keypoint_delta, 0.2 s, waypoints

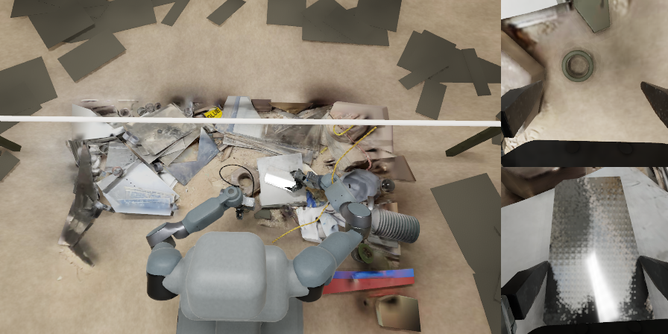R 214 1503 422, -64 73 25, 35 -1 94, 97. L -42 1467 246, 15 99 -2, -18 1 -98, 101. Camera 1572, 0 95 32, 100 1 0

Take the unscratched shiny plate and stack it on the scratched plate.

R500511499514499538485501461 L500510499499500495501501504
